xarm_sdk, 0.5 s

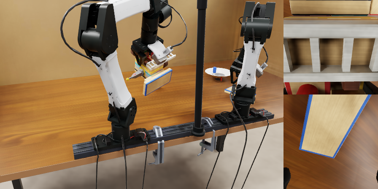R 182 -356 114, 19 15 -97, -64 77 -1, 95. L 176 95 248, 41 -6 -91, -33 92 -20, 63. Camera -722 420 517, 87 -30 -40, -33 -95 -1
right.set_servo_cartesian([182.1, -355.9, 113.5, -179.7, 13.8, -140.1])
right.set_gripper_position(843)
left.set_servo_cartesian([176.2, 94.6, 247.6, -167.4, 20.9, -155.9])
left.set_gripper_position(561)

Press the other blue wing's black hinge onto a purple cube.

right.set_servo_cartesian([137.6, -383.1, 102.4, -180.6, 3.6, -154.2])
right.set_gripper_position(848)
left.set_servo_cartesian([176.2, 94.6, 247.5, -167.4, 20.9, -155.9])
left.set_gripper_position(202)
